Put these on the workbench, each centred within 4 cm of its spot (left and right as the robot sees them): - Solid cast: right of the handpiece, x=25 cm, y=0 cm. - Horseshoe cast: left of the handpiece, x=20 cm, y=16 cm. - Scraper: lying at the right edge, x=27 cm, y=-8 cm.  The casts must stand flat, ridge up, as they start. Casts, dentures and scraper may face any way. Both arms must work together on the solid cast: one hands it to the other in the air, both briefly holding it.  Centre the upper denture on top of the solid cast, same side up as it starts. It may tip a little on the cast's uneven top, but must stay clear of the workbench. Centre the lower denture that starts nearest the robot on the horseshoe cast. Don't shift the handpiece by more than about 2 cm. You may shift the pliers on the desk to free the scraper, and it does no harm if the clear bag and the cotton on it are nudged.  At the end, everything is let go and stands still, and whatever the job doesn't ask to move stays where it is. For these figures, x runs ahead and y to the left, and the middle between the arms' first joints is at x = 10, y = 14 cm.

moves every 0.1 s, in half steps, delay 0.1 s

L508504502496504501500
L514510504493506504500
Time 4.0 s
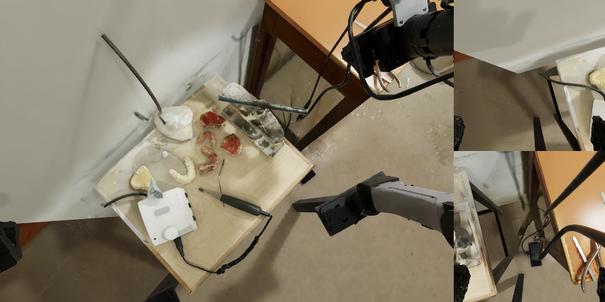C579 R562618324478587544588498547094 L406621239478589539588501548094

L536522514486516506489
L554532521479526509489
L567534527476532512485
L567534527473532513491
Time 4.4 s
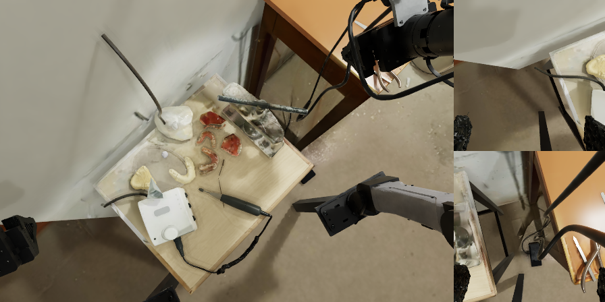C579 R562618324478587544588498547094 L413625243480592535593506536082

L568538525472532513487
L566544524470530512491
L567550520468530512487
L568550519468532512492
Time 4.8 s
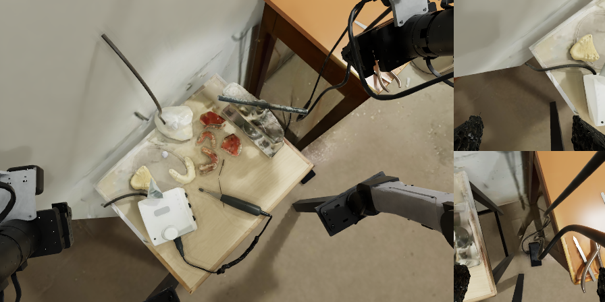C579 R562618324478587544588498547094 L427631250482594528598516510063

L568550519468532512490
L568552519467532514493
L569556519467534514491
L569558519467534516495
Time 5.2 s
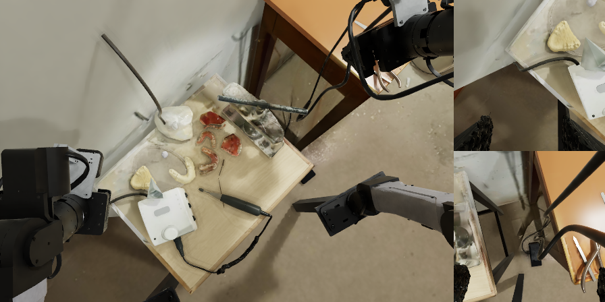C579 R562618324478587544588498547094 L439638256482596520597520490052

L567560520467534516495
L566560524469536516500
L565560526471538515500
L566556531473540513500
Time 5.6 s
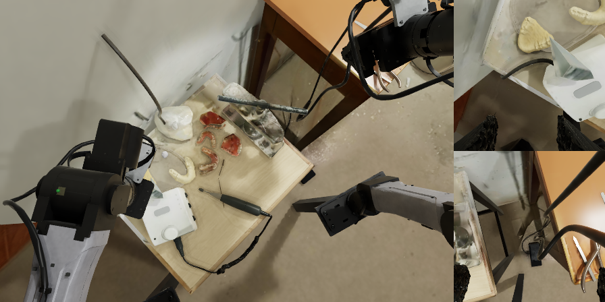C579 R562618324478587544588498547094 L453651261479598505591521465046

L568556533475542514500
L567560535475544514500
L568562533473544513500
L568564533473546513500
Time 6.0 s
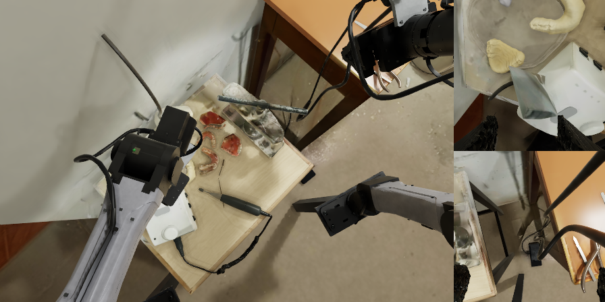C579 R562618324478587544588498547094 L466663266474597497580519443046

L569564537473546513500
L571566536473546513500
L549570526478536513500
L524574511480528511500
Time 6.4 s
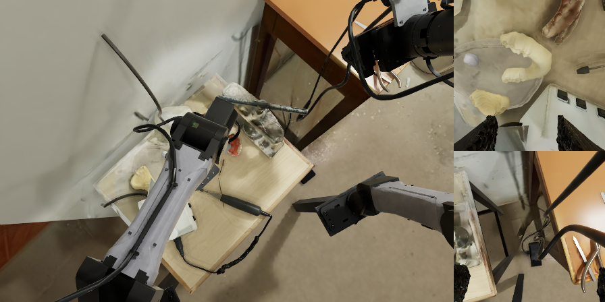C579 R562618324478587544588498547094 L479676274470595493566516426046

L496556493485518510500
L484542489489510509500
L481526485489508509500
L485516488492506508500
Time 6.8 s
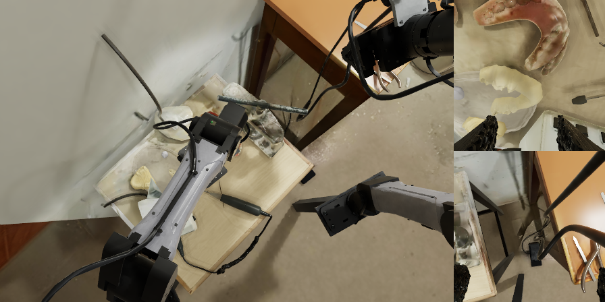C579 R562618324478587544588498547094 L480683274468594491561514422046

L488508491492506508500
L487508488492504508500
L485506488490504508500
L485506488490504508500
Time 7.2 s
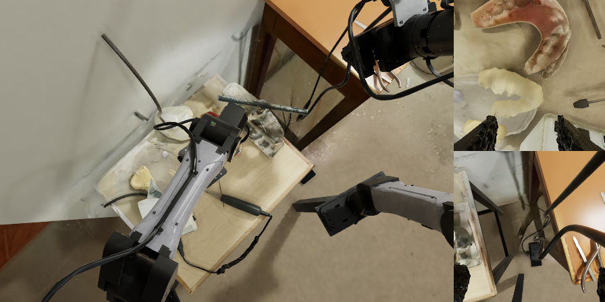C579 R562618324478587544588498547094 L480683274468594492561514422046

L487506486490504508500
L487506486490504508500
L487506486490504508500
L487506486490504508500
L487506486490504508500
L487506486490504508500
L489506487490504508500
L489504487492502506500
L491498487493502504500
L493494488495502505500
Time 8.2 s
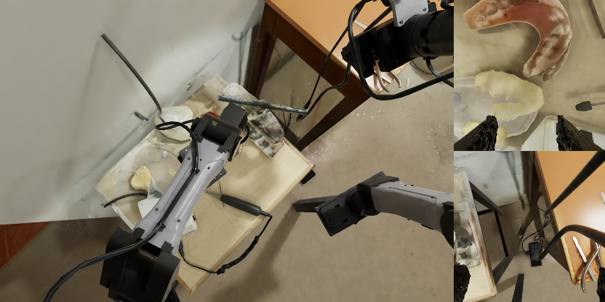C579 R562618324478587544588498547094 L479684274466594491560514421046

L493494488495502505500
L493494488495500505500
L493496488495500503500
L493496488495500503500
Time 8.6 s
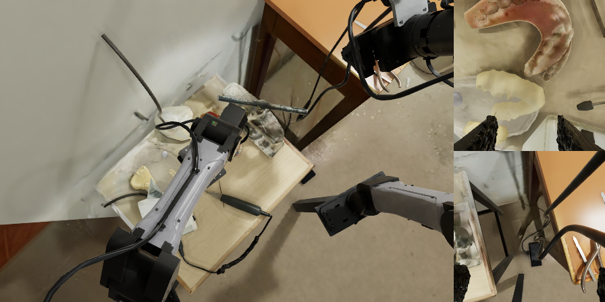C579 R562618324478587544588498547094 L479684274466593491559514421046

L493496488495500503500
L493496488495500503500
L493496488495500503500
L493496488495500503500
L493496488495500503500
L494496490
L495496495
L499496498
L501496498
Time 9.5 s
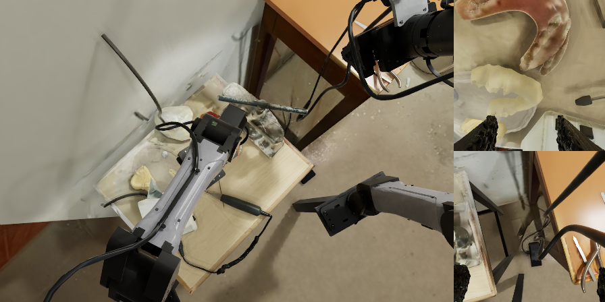C579 R562618324478587544588498547094 L478684273465593489559513420046

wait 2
L498506501500494500500
L495516503502490499500
L493526502502490499500
L493536502502490499500
L493536509507492498500
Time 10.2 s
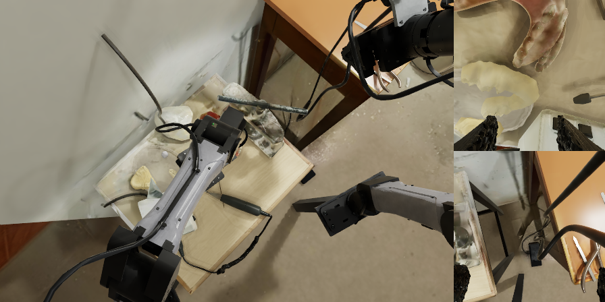C579 R562618324478587544588498547094 L477686270463592486559511420046

L494538515509492496500
L494534515507492496500
L495528517509492496500
L497520518509494496500
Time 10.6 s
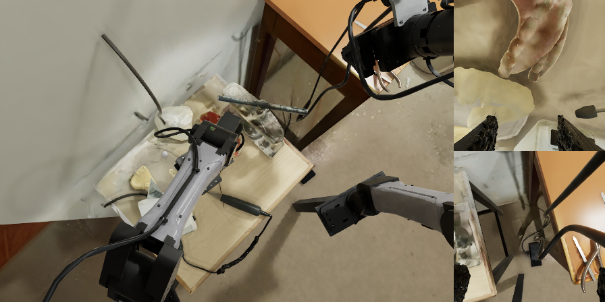C579 R562618324478587544588498547094 L475690269463592485560511421046

L500516516507494496500
L501510519509494496500
L503508519509494496500
L501508519509494496500
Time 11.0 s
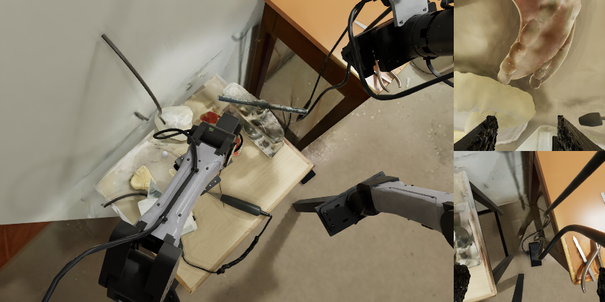C579 R562618324478587544588498547094 L475691269463592485560511421046

L502508517507494496500
L502508517507494496500
L502508517507494496500
L502508517507494496500
L502508517507494496500
L502508515507496498500
L504506509505496497500
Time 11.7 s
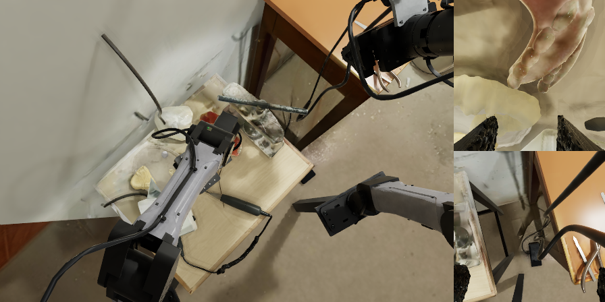C579 R562618324478587544588498547094 L475691271465593487561512422046

L505504505
L503504503
L502504501
L502504501
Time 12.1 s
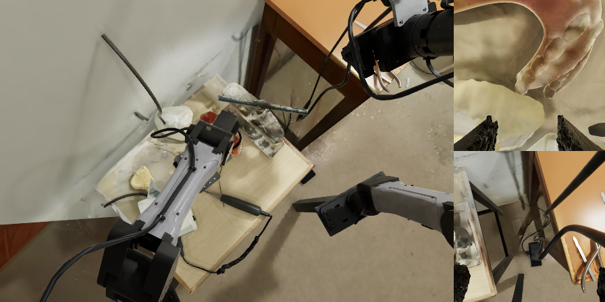C579 R562618324478587544588498547094 L475692271465593488562513422046

hold
hold
hold
hold
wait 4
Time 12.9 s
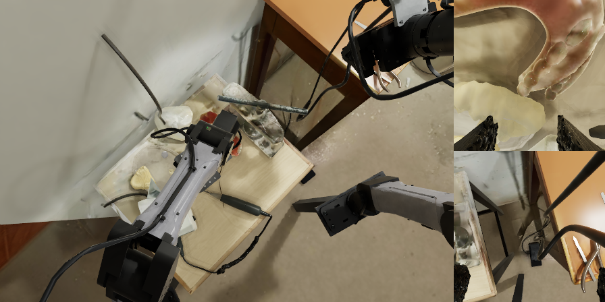C579 R562618324478587544588498547094 L475692272465593488562513423046

L501502498498500499495
L501502498498500499495
L501500498498500499494
L502500499498500499494
L502500499498500499494
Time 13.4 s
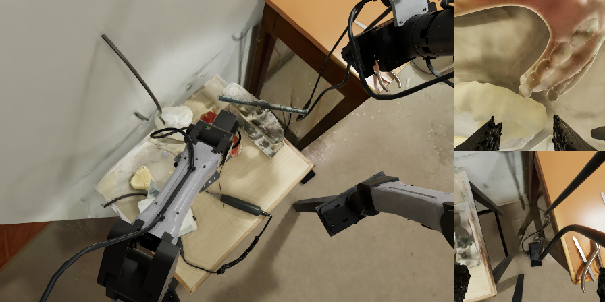C579 R562618324478587544588498547094 L475692272465593488562513423037

L502500499500500500494
L504500499500502500494
L504500499500502500494
L504500499498502499494
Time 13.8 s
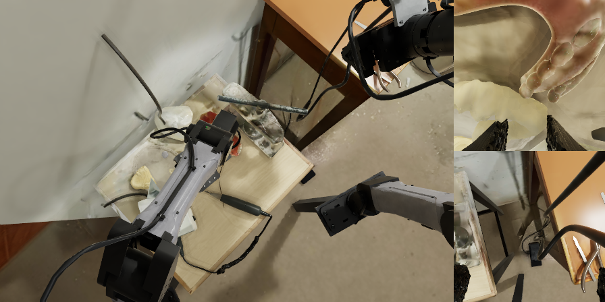C579 R562618324478587544588498547094 L475692272465593487563513423029

L504500499500502500494
L504498499500502500494
L504498499500502500494
L504498499500502500495
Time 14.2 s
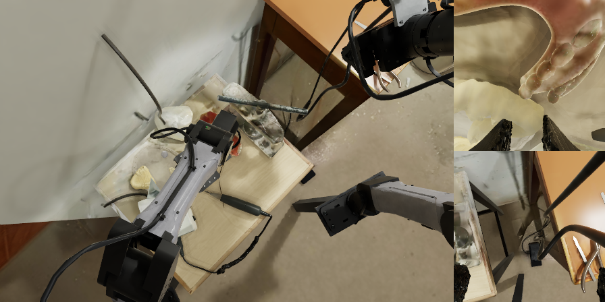C579 R562618324478587544588498547094 L475692271465593487563513423025

L504498499500502500495
L504498499500502500507
L504498499
L504498499
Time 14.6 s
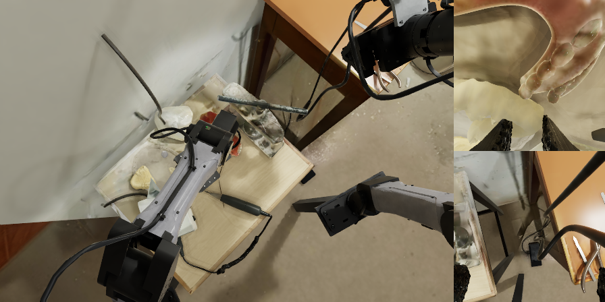C579 R562618324478587544588498547094 L475692271465593487563513423025

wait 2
L502474501498508499500
L504450501496514501500
L509432507496530501500
L512418509498544501500
L511418499498552501500
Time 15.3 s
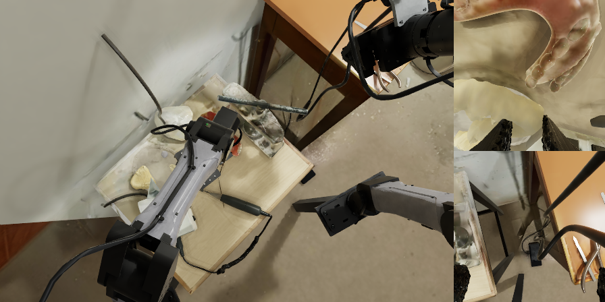C579 R562618324478587544588498547094 L476688273465593489557512418025

L507414491499556504500
L514396471501542502500
L523384448503528503500
L537392419503504503500
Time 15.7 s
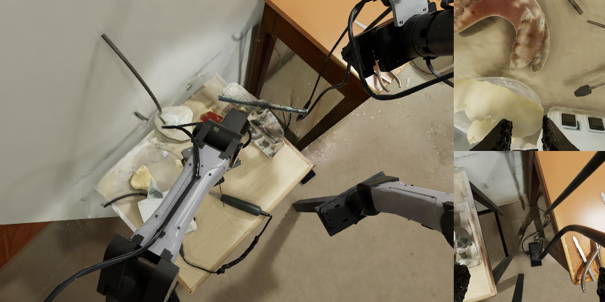C579 R562618324478587544588498547094 L480680271464593495540511409025

L545404403503486503500
L542434408503466503500
L535460416502450501500
L528476429502442499500
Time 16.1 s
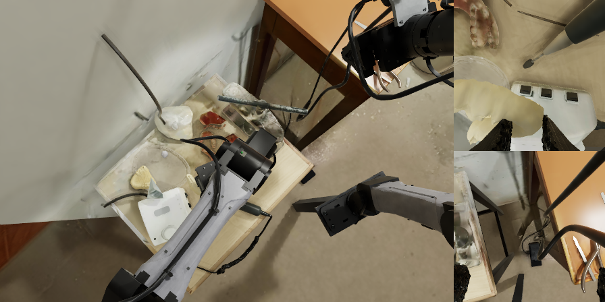C579 R562618324478587544588498547094 L489673259462592494545513412025

L527484433502438499500
L530490429501438498500
L533494426498440499500
L533494426496440499500
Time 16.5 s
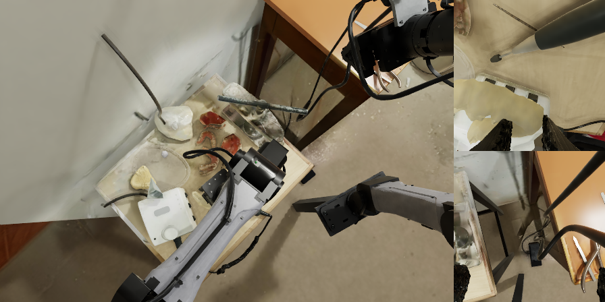C579 R562618324478587544588498547094 L493673253465593488566515426025

L533492426496438499500
L532492428496438499500
L534492428496440499500
L536502437499446498500
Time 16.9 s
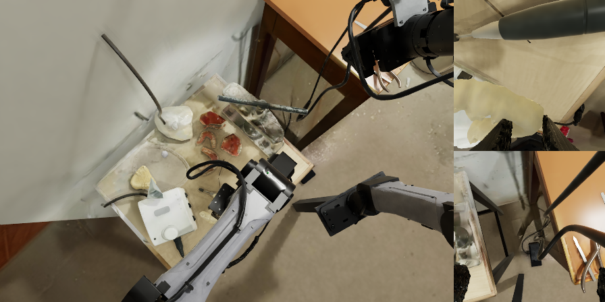C579 R562618324478587544588498547094 L499676244470593478585515450025

L536514444502452494500
L527534462502468492500
L522546481505482491500
L518540495505490489500
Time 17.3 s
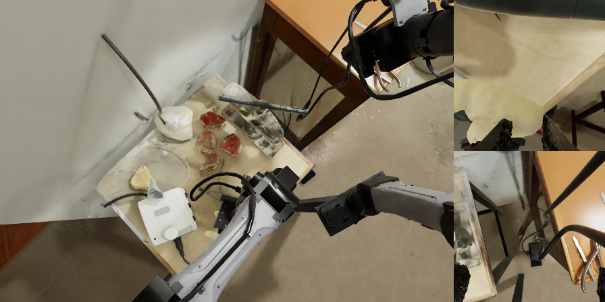C579 R562618324478587544588498547094 L501682237472591471592517464025

L515536498505494491500
L513532497502496492500
L510532494502498494500
L508528494
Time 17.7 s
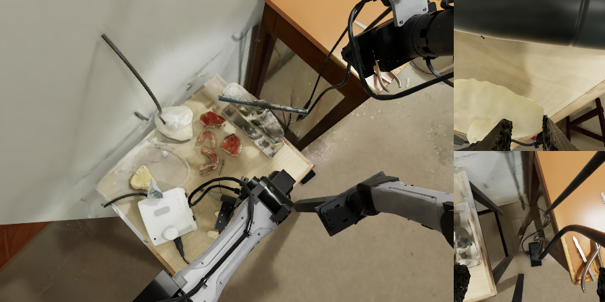C579 R562618324478587544588498547094 L502689237475593473593515466025

L506526493
L506520493496498499500
L505516491
L503508490
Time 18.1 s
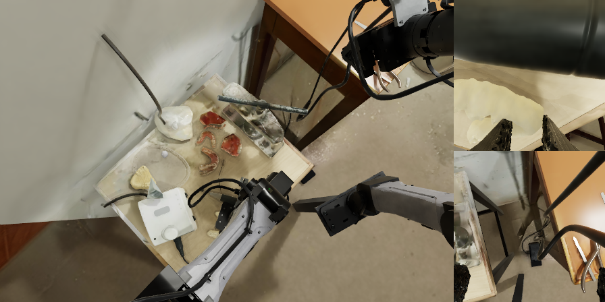C579 R562618324478587544588498547094 L502693237475593473593515466025

L505504491
L505504491
L505502491
L505504491
L505504491
L505504491
L505502491
L505502491
L505502491
L505504491
L505502491
L505502491
L505502491
L505502491
L503502490
L503502490
L505502491497500497519
L503502490496500499519
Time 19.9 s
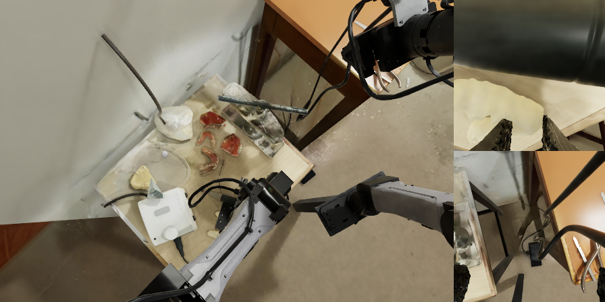C579 R562618324478587544588498547094 L502693237475593472593515467031

L502502494498500499512
L503502497
L502502499
L502502499
L502502499
L502502499
L503502497
L502502499
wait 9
L502492499
L502482499
L504470501
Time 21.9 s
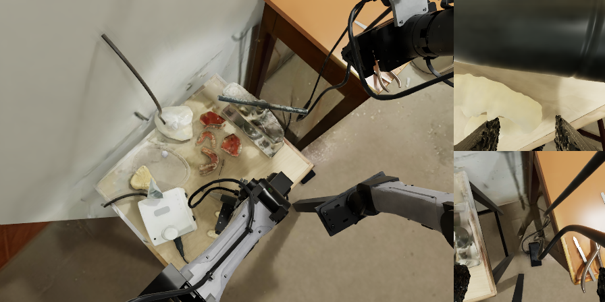C579 R562618324478587544588498547094 L503693236475593471593515467043

L503456503
L502436509
L501418513499500502500
L495400528500510500500
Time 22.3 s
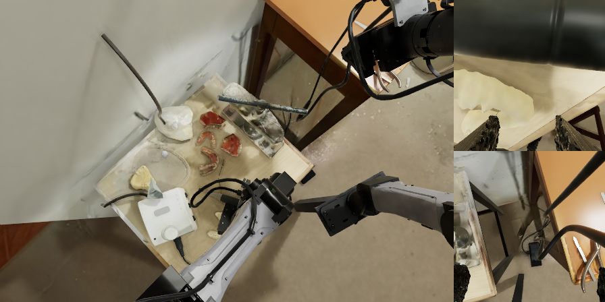C579 R562618324478587544588498547094 L505689237477593472593513467043

L486390538501520496500
L467410551504534493500
L448436560505544491500
L435450571507550489500
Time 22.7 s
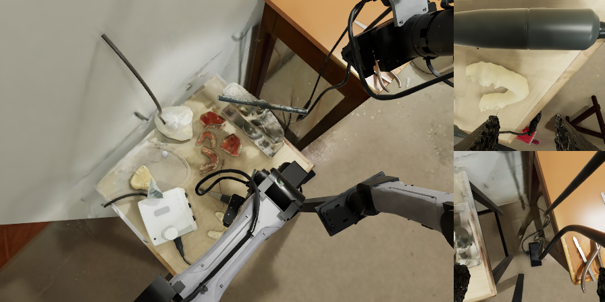C579 R562618324478587544588498547094 L507681242480595474590507457043

L436450582512554487500
L443448586517558484500
L450444590522560479500
L455442597525560476500
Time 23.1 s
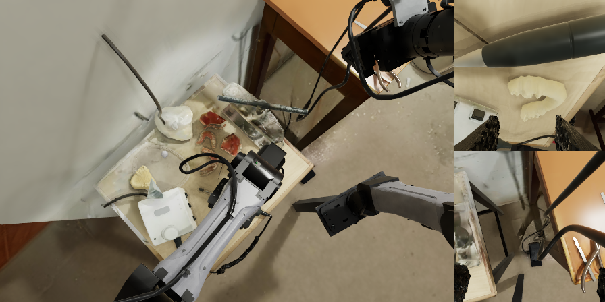C579 R562618324478587544588498547094 L499680250482595476579500438043

L455440602527560476500
L455442604527560476500
L457444602529560477500
L457444602529560477500
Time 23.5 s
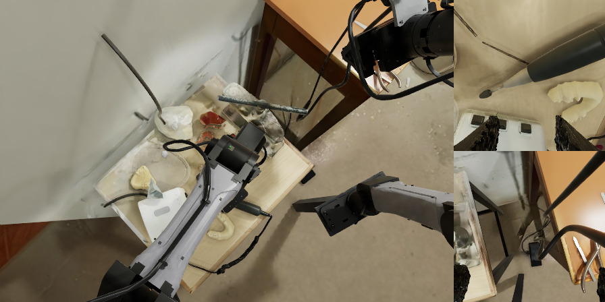C579 R562618324478587544588498547094 L494679261489598483561494421043

L457442604529560477500
L463462598531552479500
L467488589528544481500
L479520561522530487500
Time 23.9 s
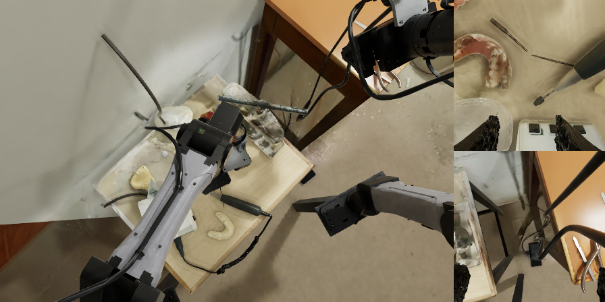C579 R562618324478587544588498547094 L488677273496600493541496409043

L487544538515520492500
L491542525512512495500
L493530527512508495500
L494512529511504497500
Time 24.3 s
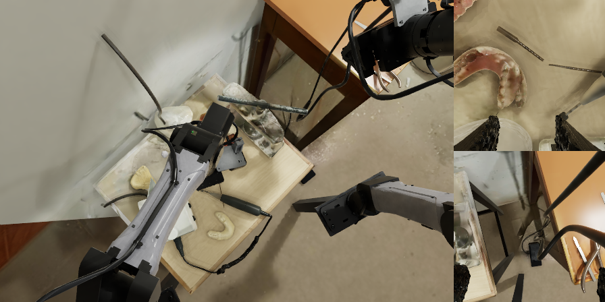C579 R562618324478587544588498547094 L487686274498600495534496406043

L493502527509502496500
L491496525509502498500
L488494520507502498500
L487492517
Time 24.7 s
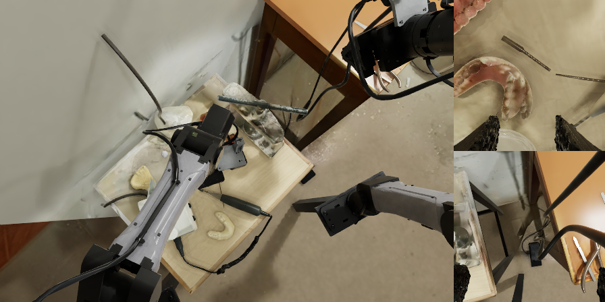C579 R562618324478587544588498547094 L488687275499600497534498406043

L487492517
L487490517
L487490517
L487490517
L487492517
L487492517
L489490516
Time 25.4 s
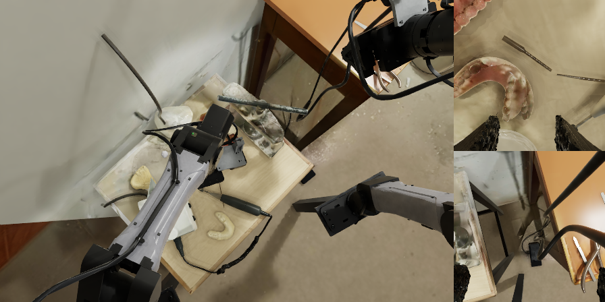C579 R562618324478587544588498547094 L487687275499600498534498406043

L492490514
L492490512
L492492512
L492492514
L492490514
L492490512
L492490512
L492490512
L492492512
L492490512
L492492512
L492492512
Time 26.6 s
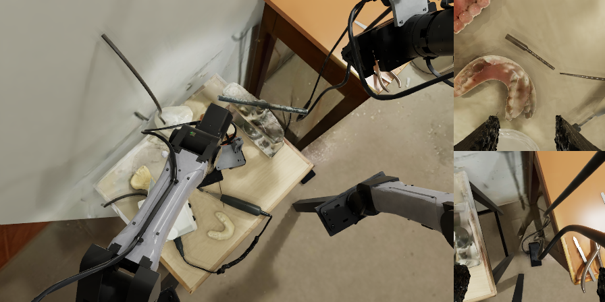C579 R562618324478587544588498547094 L487687276499600498533498406043

L492492512
L493492511
L495492511
L495492509
L498492508
L498492508
L498492508
L498492508
L498492508
L498492508
L498492508
L500492506
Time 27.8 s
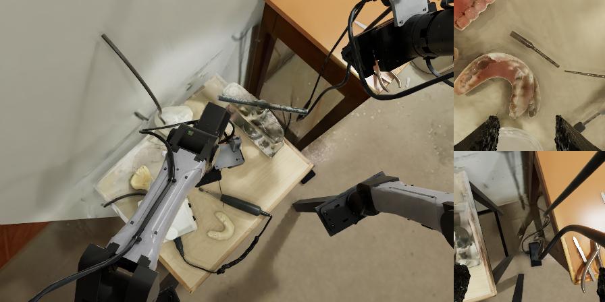C579 R562618324478587544588498547094 L486687276499600498533499406043

L500492506
L500492506
L502492507
L504500509504506499500
L506508514504510499500
L507518512504510499500
L506528510502508501500
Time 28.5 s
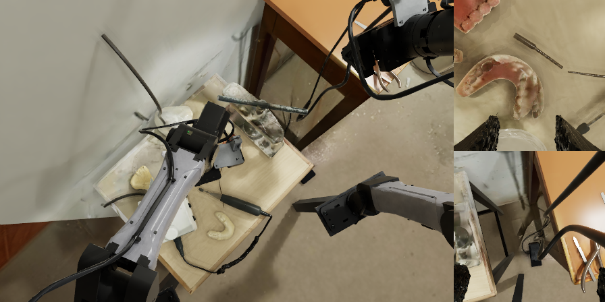C579 R562618324478587544588498547094 L486687278500600500530500405043

L501538502
L500546494
L497544489
L497538489
